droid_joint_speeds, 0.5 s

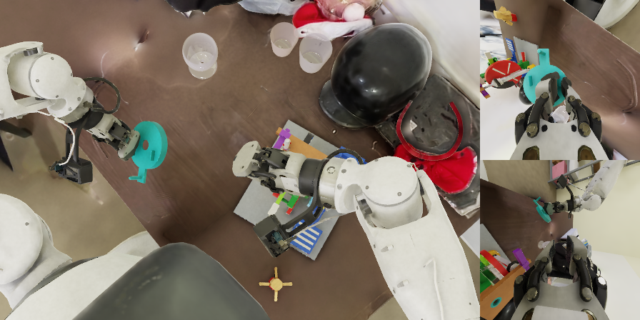R joints 35 -69 -34 -92 -78 -8 -53, 315 102 358, -43 79 -44, 5 50 86, 21. L joints 0 18 23 -124 143 -11 51, 212 308 150, 7 -59 -80, -32 75 -58, 4. Camera 203 -3 1264, 13 12 -98, 69 -72 0

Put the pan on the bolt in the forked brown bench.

[-0.20, -0.17, 0.12, 0.21, 0.11, 0.11, -0.01, 0.84, -0.06, 0.17, 0.11, -0.14, -0.08, 0.46, -0.26, 1.00]
